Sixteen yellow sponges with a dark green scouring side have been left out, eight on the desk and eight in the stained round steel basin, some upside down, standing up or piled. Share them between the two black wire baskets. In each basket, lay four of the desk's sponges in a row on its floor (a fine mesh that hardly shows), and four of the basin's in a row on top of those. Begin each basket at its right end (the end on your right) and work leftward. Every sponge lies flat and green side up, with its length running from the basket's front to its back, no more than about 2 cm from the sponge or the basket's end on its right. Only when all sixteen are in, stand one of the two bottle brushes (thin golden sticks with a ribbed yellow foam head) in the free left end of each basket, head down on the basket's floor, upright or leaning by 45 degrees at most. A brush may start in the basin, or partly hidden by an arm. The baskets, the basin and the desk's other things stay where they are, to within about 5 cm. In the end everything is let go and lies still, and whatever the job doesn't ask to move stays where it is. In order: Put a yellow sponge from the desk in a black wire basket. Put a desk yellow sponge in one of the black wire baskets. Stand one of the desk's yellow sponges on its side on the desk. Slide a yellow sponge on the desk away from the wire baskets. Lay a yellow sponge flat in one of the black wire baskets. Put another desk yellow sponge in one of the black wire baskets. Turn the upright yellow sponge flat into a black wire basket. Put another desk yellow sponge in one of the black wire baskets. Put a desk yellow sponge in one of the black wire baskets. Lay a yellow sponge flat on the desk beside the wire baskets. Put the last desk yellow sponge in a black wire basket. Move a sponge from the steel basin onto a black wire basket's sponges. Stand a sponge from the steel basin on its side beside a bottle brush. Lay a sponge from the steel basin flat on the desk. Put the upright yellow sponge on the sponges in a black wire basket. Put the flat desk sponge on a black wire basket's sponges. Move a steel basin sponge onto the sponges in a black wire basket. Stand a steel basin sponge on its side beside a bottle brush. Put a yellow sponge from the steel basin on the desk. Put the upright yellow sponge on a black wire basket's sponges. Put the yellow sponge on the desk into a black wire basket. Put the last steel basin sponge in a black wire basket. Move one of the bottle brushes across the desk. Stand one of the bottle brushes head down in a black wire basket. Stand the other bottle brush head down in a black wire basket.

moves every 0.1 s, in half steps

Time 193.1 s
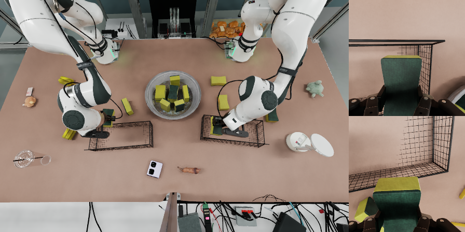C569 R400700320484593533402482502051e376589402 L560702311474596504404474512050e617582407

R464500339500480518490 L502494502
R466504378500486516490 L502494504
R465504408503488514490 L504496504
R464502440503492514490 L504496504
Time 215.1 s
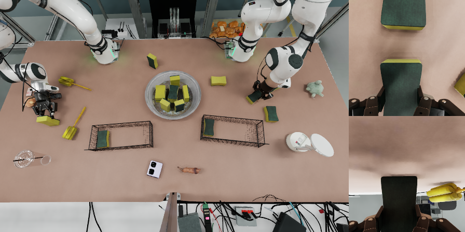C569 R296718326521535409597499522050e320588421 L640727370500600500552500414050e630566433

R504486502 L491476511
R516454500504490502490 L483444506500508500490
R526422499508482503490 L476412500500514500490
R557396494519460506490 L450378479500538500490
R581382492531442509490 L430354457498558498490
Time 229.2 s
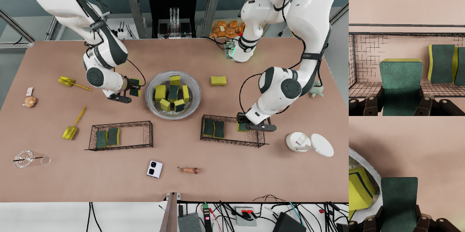C569 R437695368512592537403503524051e374570429 L593699312497600499401497512052e621575416

R451520288442478518490 L431540451505502492490
R452522286442478516490 L458524461503500492490
R450524286442476514490 L486506476503500492490
R448526286440476512490 L503496488501498492490
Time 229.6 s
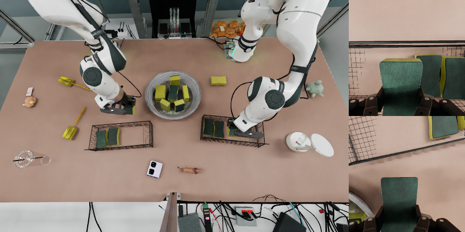C569 R430698338503600507401502512051e374573423 L584705308496600500401496513052e617580409

R447528290441474508490 L513490495501498490490
R447528295441474506490 L514490499501498490490
R450526320449476507490 L514490501501498492490
R456522345455478505490 L514488503501498492490
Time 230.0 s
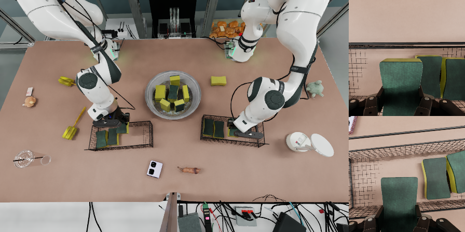C569 R422702311503598479400502499051e373578415 L584705307497600499401497513052e617580408

R467516386467484505490 L514488503501500492490
R477508415475488506490 L514488503501500492490
R485502446485492505490 L514488503501500492490
R492498463491494505490 L514488503501500492490
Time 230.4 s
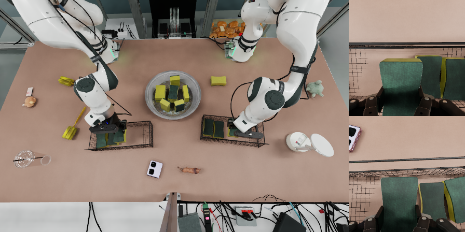C569 R419704301504595469400503494051e372581411 L585705307497600499401497513052e617580408

R493496473493496505490 L514488503501500492490
R492496477495498506490 L512488503501498494490
R490498479495498506490 L508488503
R490498479495498506490 L506490503
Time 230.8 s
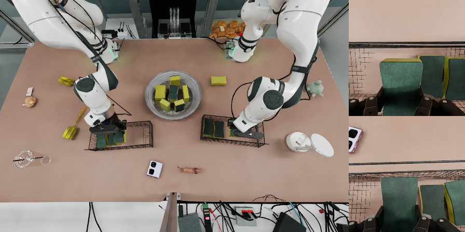C569 R419703300504594468400502493051e373581410 L586704307500600500401500513052e618580408

R492500481495498506490 L504494502
R495502485 L502498502
R499504492
R500502498
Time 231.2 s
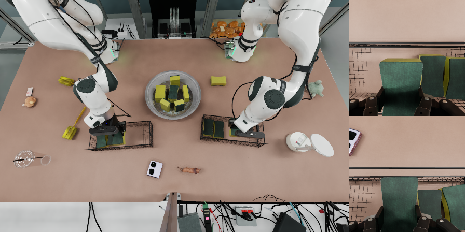C569 R418703298503594466400500491051e373582410 L586703307500600500401500512052e618580409

hold
hold
hold
hold
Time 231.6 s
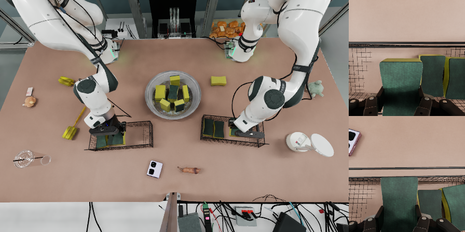C569 R418704298502594466400500492051e373582409 L586703307500600500401500512052e618580409

hold
hold
hold
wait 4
R502512502 L499514494
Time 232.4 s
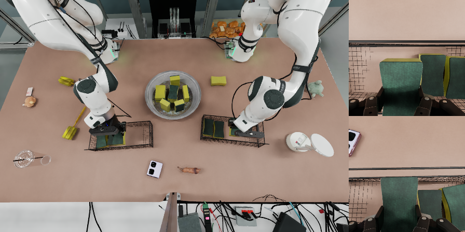C569 R418704298502594466400500493051e373582409 L586703308500600500401500512052e618580409

R504528502 L497528488
R505558511 L497560488
R506588517502500500490 L498590484
R503602514 L496606483
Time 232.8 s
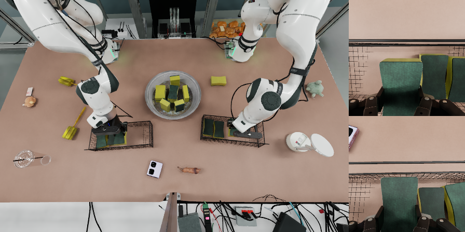C569 R419710299502594466400499493051e374584407 L586709308500600500401500512052e618582406

R501606508 L495612485
R492590501 L491596485
R484574494 L488580485
R481550492 L486554484
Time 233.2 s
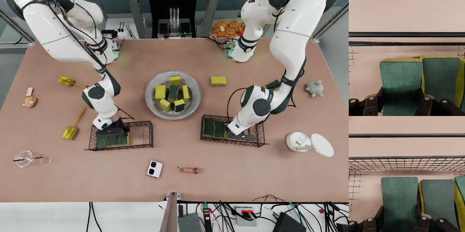C569 R417723301502594467400500492051e376589402 L585723309499600501401499512052e617587401

R481534490 L484536482
R487518493 L490520481
R492510495 L494514481
R494510497 L500510480
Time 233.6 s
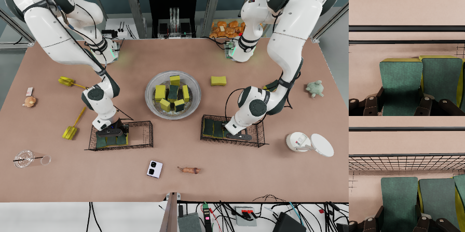C569 R416725301502594466400500493051e376590401 L583725310499600501401499512052e616589400

R496508500 L502510480
R496508500502500500514 L504510480498500498514
R496508502502500500514 L504510482498500498511
R502508502502500500514 L508510483498500498511
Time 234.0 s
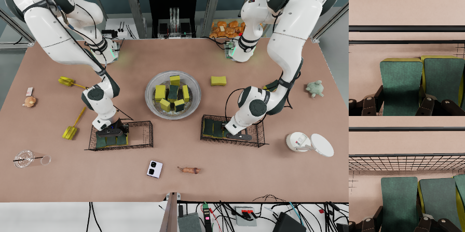C569 R416725301502594466400500493060e376590401 L583725310499600501401499512060e616589400

R506506503502500500510 L512508481498500498506
R503496506 L511498487
R503486512 L511486491
R505458515 L518456500498504498500
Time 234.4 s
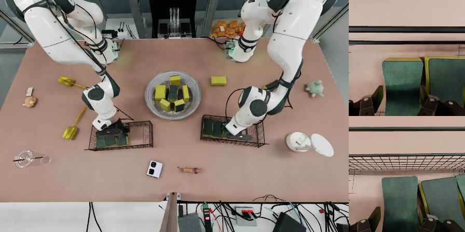C569 R416724300502594466400500492065e376589402 L583724309499600501401499512063e616588401

R506430517500500500500 L525426509498506498500
R529412535500492500500 L554396538498516498500
R547404555502486500500 L582380567500524498500
R582412585502476500513 L612394600502534498514
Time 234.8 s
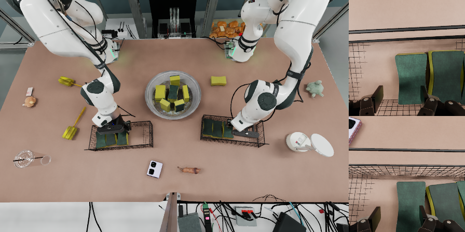C569 R423713302505593463401500488065e376584407 L590712311501600499402501519063e619581408

R606422603500468500513 L630414626502538500514
R625432615500462500513 L635454636504542502513
R634438620498458502500 L633486634503542506500
R639440619496456502500 L627506630501542508500
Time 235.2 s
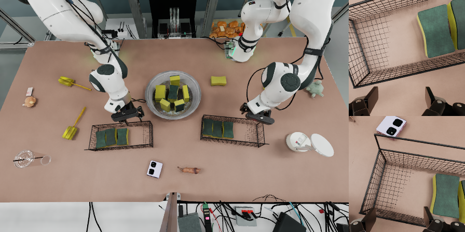C569 R444702316512592462404501471078e378578416 L611705329503600501408502539076e625570424

R639444615494456499500 L626514628499542508500
R637448611494454499500 L626512628497542506500
R636454606494454499500 L628508626495542506500
R638462603494454497500 L630502626493542505500
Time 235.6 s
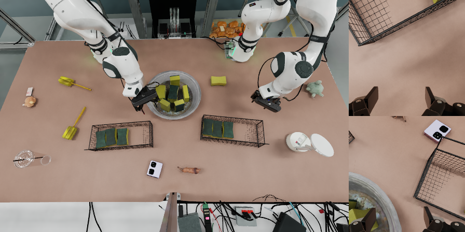C569 R467695333522590463413500450078e382575423 L632710348502600503419500559076e628566435

R640468601494456497500 L630500626493542505500
R643478599492456495500 L630498626493542505500
R647482596492454495500 L630498624493542505500
R656492586492454495500 L626498620493540505500
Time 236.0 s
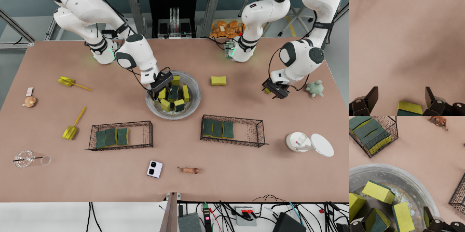C569 R489691350532588465426501433078e387575425 L652712367502600503434498575076e631563445

R665504581492454495500 L625500615493540505500
R673520576495454493500 L610498600492536503500
R679534577497452494500 L598496584492532503500
R679546577497452492500 L570492560492524501500
